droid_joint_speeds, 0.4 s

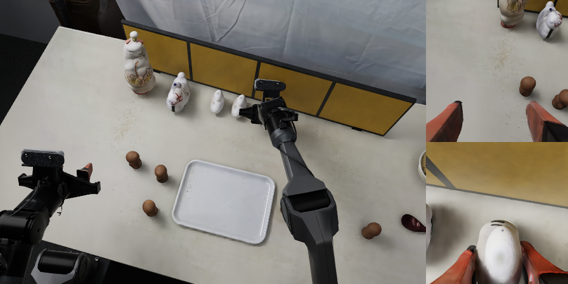R joints 26 149 -130 -10 51 22, 559 -61 32, 46 5 -89, 15 -99 2, 40. L joints 7 35 -31 0 44 0, 199 330 228, 74 14 -66, 17 -99 -2, 57. Camera -8 -48 985, 42 11 -90, 26 -97 0

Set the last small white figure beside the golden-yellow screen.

[0.00, 0.01, -0.02, 0.00, 0.01, 0.01, 0.38, 0.00, 0.00, 0.00, 0.00, 0.00, 0.00, 0.42]
